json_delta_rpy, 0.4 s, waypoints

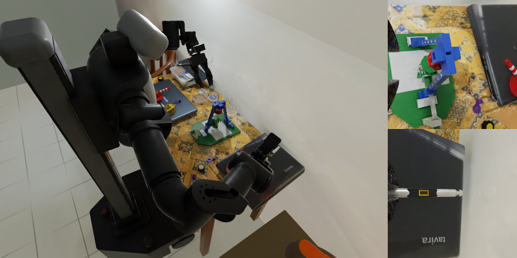R 473 -346 127, 66 26 -71, 26 -96 -10, 12. L 424 117 244, 11 -55 -83, -98 8 -18, 33. Camera -62 -707 959, 30 60 -74, 89 -45 0

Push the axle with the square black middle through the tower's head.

{"right": {"position": {"x": -2.7, "y": -0.9, "z": 2.0}, "rotation": {"roll": 0.0, "pitch": 0.0, "yaw": 2.5}, "grip": 0.00}, "left": {"position": {"x": 0.0, "y": -0.1, "z": 0.2}, "rotation": {"roll": 0.1, "pitch": -0.3, "yaw": -0.1}, "grip": 0.36}}
